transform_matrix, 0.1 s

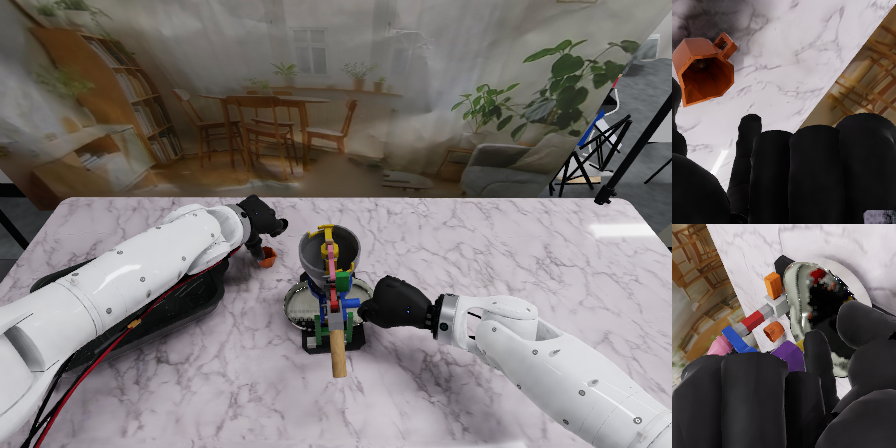R 460 -97 69, 33 19 -92, -40 -86 -33, 18, tips -14 -134 184, 0 -163 191, -24 -135 99, -2 -129 88, 10 -129 84. L 624 156 73, 1 -1 -100, 95 -30 1, 52, tips -29 122 202, -13 185 197, -23 135 90, -9 132 79, 7 126 76. Camera 96 -11 705, 68 0 -73, 0 -100 1
right matrix: 0.855 -0.395 0.335 0.460 -0.473 -0.859 0.195 -0.097 0.210 -0.325 -0.922 0.069; gripper: 0.018; thumb: -0.014 -0.134 0.184; index: 0.000 -0.163 0.191; middle: -0.024 -0.135 0.099; ring: -0.002 -0.129 0.088; little: 0.010 -0.129 0.084
left matrix: 0.303 0.953 0.006 0.624 0.953 -0.303 -0.006 0.156 -0.004 0.007 -1.000 0.073; gripper: 0.052; thumb: -0.029 0.122 0.202; index: -0.013 0.185 0.197; middle: -0.023 0.135 0.090; ring: -0.009 0.132 0.079; little: 0.007 0.126 0.076

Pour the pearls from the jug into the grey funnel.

right matrix: 0.855 -0.395 0.335 0.460 -0.473 -0.859 0.194 -0.097 0.211 -0.325 -0.922 0.069; gripper: 0.022; index: 0.000 -0.162 0.191
left matrix: 0.302 0.953 0.001 0.626 0.953 -0.302 -0.003 0.163 -0.003 0.002 -1.000 0.049; gripper: 0.056
